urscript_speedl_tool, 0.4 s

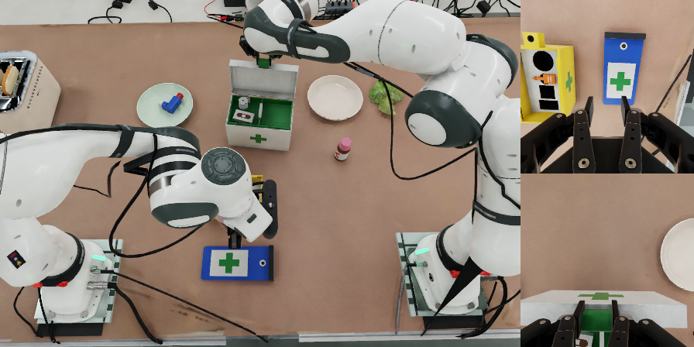R 10 813 772, 1 99 14, 99 1 -12, 34. L -60 858 265, 0 100 0, 2 0 -100, 40. Camera 1070, 0 90 44, 100 0 0

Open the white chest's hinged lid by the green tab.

speedl(in_tool([0.026, -0.001, 0.014, 0.00, -0.11, 0.00]), a=5) # right
rq_move(254) # right
speedl(in_tool([0.000, 0.000, 0.000, 0.00, 0.00, 0.00]), a=5) # left
rq_move(141) # left
